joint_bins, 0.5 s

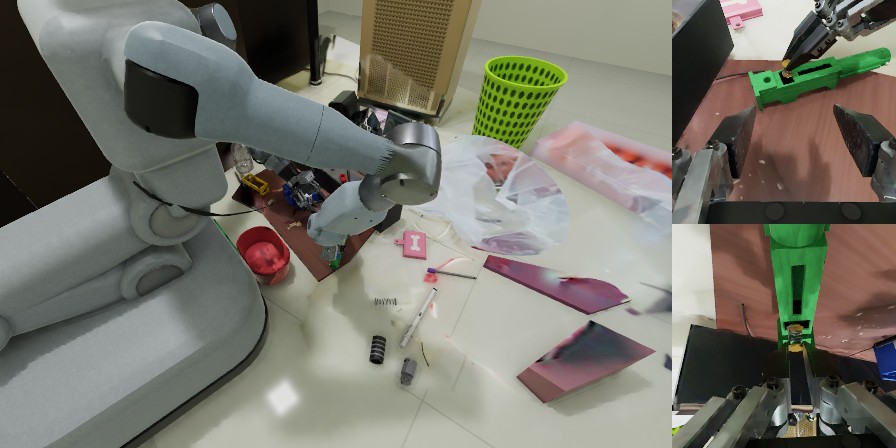R joints 1 54 -109 93 -97 -20 -30, 395 -100 68, 55 41 -72, -59 80 1, 12. L joints -5 -59 112 -85 -65 -24 -6, 369 -15 105, 24 -76 -60, -95 -31 0, 59. Camera -97 -660 893, 43 53 -74, 77 -63 0

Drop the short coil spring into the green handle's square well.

127 129 128 126 129 127 129 0 128 128 128 128 128 128 128 150
